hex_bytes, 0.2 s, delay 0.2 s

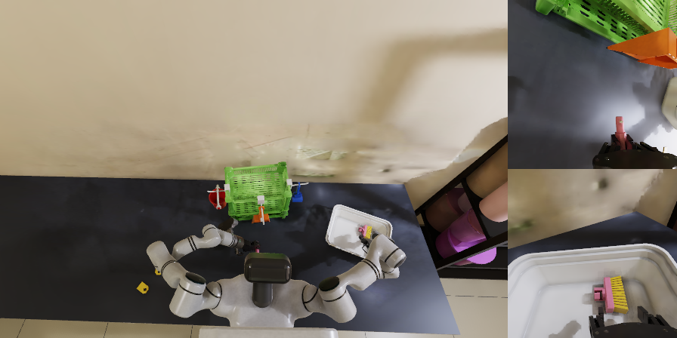R 584 1367 448, 20 73 65, 92 8 -38, 59. L 4 1322 388, 59 80 5, 78 -59 19, 15. Camera 1422, -1 84 54, 100 1 0

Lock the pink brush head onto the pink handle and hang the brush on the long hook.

7FD7F8899800800800128800800800800800800FFF
